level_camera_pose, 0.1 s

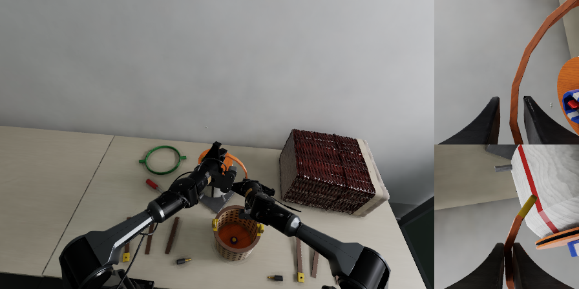R 127 722 452, -9 61 78, -98 -20 4, 6. L 36 606 484, 48 30 83, -18 95 -24, 20. Camera 962, 2 75 66, 100 -3 0
R532681363491561578402480504006 L509651371548530583482595476020

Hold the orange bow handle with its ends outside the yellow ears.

R532680363490561578402480504000 L509652371548530582482595476019
